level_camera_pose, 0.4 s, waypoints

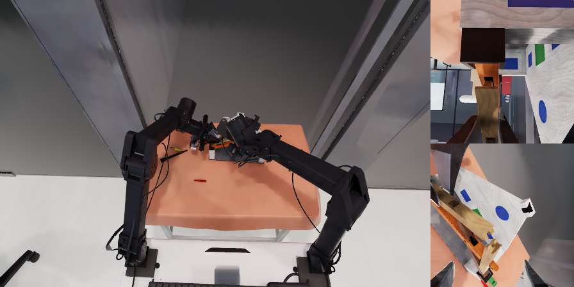R 101 761 560, 0 68 73, 50 -63 59, 59. L 21 846 601, 84 55 -6, 8 0 100, 16. Camera 991, 0 82 57, 100 0 0
R525690390500568573550437559059 L505712400584555494508500600016

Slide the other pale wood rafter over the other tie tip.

R525690390500568573550437559060 L507713400584554494508500600000
